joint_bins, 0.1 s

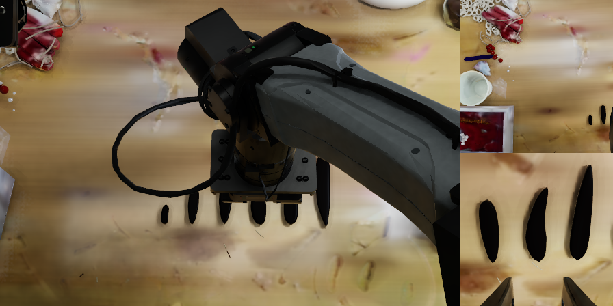R joints 35 94 61 -56 1 35, 230 -21 68, 2 0 -100, 0 -100 0, 31. L joints 12 77 99 -84 5 12, 276 225 321, 49 1 -87, -1 -100 -2, 98. Camera -17 0 693, 43 2 -90, 2 -100 -1

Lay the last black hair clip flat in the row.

133 125 142 114 133 133 84 128 128 128 128 128 128 255
